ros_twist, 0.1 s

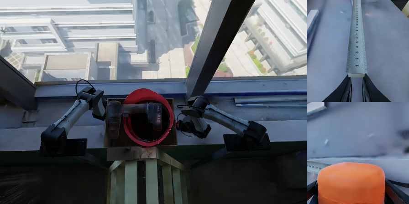R 205 -186 58, 41 40 -82, -7 -88 -47, 75. L 257 187 43, -10 -87 -49, -99 11 0, 17. Camera -176 23 1351, 40 -2 -92, -3 -100 1

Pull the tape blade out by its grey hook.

right_twist: {linear: {x: -0.002, y: 0.009, z: -0.002}, angular: {x: 0.00, y: 0.00, z: 0.00}}
right_gripper: {position: 0.071}
left_twist: {linear: {x: -0.006, y: 0.001, z: -0.002}, angular: {x: 0.00, y: 0.00, z: 0.00}}
left_gripper: {position: 0.001}
